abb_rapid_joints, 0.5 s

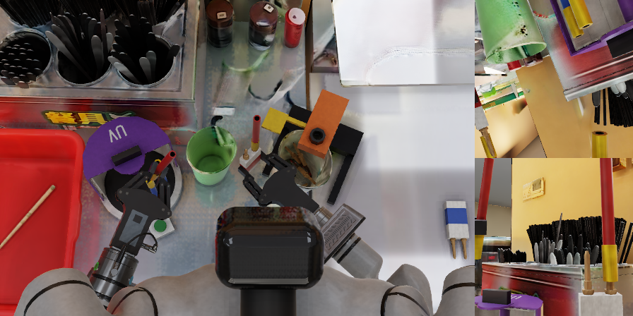R joints -28 119 -125 -85 -42 -42 36, 290 7 167, 70 72 0, 72 -70 0, 37. L joints 41 -77 154 119 -37 49 -134, 241 160 284, 93 -36 1, 34 88 34, 11. Camera -62 38 1220, 33 0 -95, -1 -100 0
T_ROB_R: MoveAbsJ [-27.7,119.4,-125.1,-84.8,-42.3,-42.5,35.5], vmax, fine, tool0;
T_ROB_R: g_MoveTo 37.3;
T_ROB_L: MoveAbsJ [41.5,-77.5,154.2,119.0,-37.2,48.8,-133.5], vmax, fine, tool0;
T_ROB_L: g_MoveTo 10.7;

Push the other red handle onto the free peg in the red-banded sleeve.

T_ROB_R: g_MoveTo 0.0;
T_ROB_L: MoveAbsJ [31.6,-82.2,153.5,126.1,-40.1,35.9,-139.1], vmax, fine, tool0;
T_ROB_L: g_MoveTo 0.0;
